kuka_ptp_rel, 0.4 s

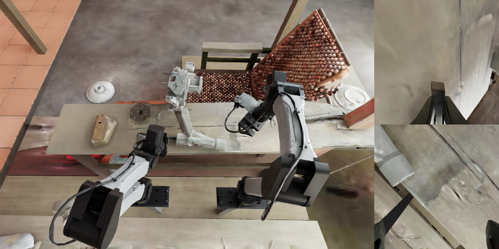R joints -9 78 72 -77 -13 -58, 249 -201 182, 16 20 -97, 77 -64 -1, 88. L joints -18 56 10 0 -3 -99, 245 132 35, 67 -16 -72, 72 -6 69, 10. Camera -123 33 845, 48 0 -88, 2 -100 1

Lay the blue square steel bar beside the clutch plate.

R: GRIP(88.4)
L: PTP_REL {A1 20.40, A2 1.10, A3 1.35, A4 -2.28, A5 13.54, A6 14.13}
L: GRIP(0.0)
